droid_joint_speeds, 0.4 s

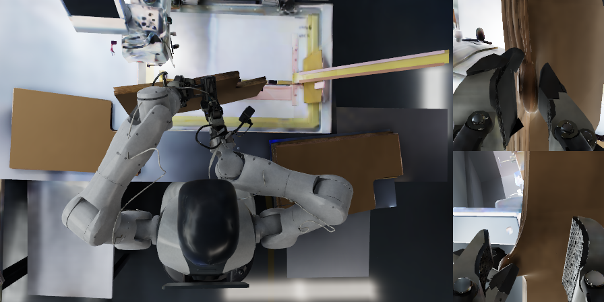R joints -109 68 149 -128 156 -28 -55, 445 -6 375, 95 24 -20, -23 9 -97, 50. L joints 97 79 -124 -81 -38 -48 -45, 465 62 404, 40 -26 -88, -91 -11 -39, 9. Camera 268 -19 1421, 0 -4 -100, 1 -100 4

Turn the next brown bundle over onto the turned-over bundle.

[-0.11, 0.07, -0.07, 0.20, -0.06, 0.05, 0.10, 0.58, 0.00, 0.00, 0.00, 0.00, 0.00, 0.00, 0.00, 1.00]
